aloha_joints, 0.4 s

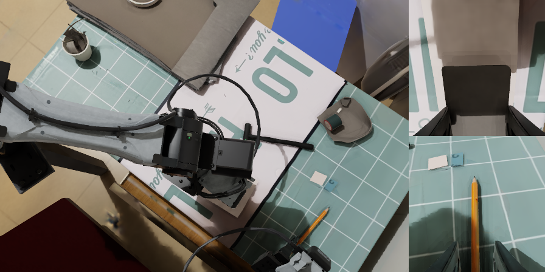R joints 21 93 21 36 8 5, 348 -202 30, 80 16 -57, 20 -98 1, 29. L joints -43 114 85 -55 3 26, 281 29 56, 4 -12 -99, -94 -35 0, 45. Camera 253 -23 822, 9 13 -99, 81 -59 0
[-0.756, 1.988, 1.483, -0.956, 0.058, 0.448, 0.45, 0.360, 1.618, 0.368, 0.634, 0.132, 0.082, 0.29]

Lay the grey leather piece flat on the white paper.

[-0.752, 2.022, 1.409, -0.849, 0.057, 0.451, 0.42, 0.357, 1.727, 0.350, 0.761, 0.117, 0.083, 0.30]
